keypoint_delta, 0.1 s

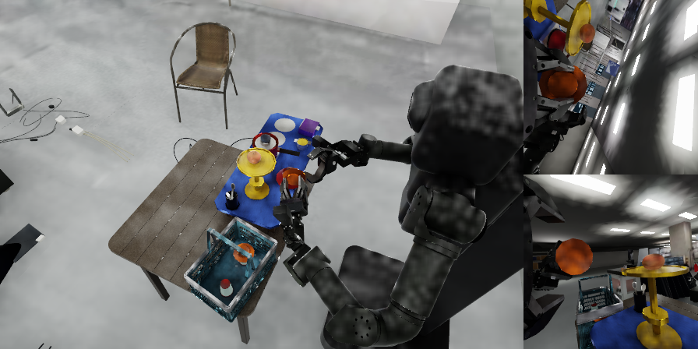R 154 838 747, -85 1 -52, 6 99 -9, 107. L 105 831 695, 3 -27 96, 90 -40 -14, 47. Camera 1192, 0 75 66, 100 0 0

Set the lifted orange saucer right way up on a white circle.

R497499499501500501500500500 L500500500458519507542481493
